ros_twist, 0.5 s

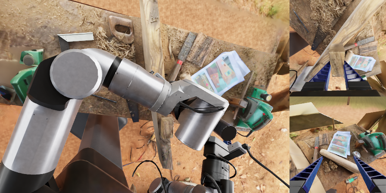R 429 -212 254, 75 13 -65, 18 -98 1, 103. L 374 33 226, 0 -5 -100, 100 7 0, 37. Camera 343 301 811, -7 -34 -94, 72 -67 19

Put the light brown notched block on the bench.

right_twist: {linear: {x: -0.065, y: 0.064, z: 0.017}, angular: {x: -0.18, y: 0.62, z: 0.22}}
right_gripper: {position: 0.103}
left_twist: {linear: {x: -0.041, y: 0.202, z: -0.025}, angular: {x: 0.00, y: 0.01, z: 0.05}}
left_gripper: {position: 0.023}
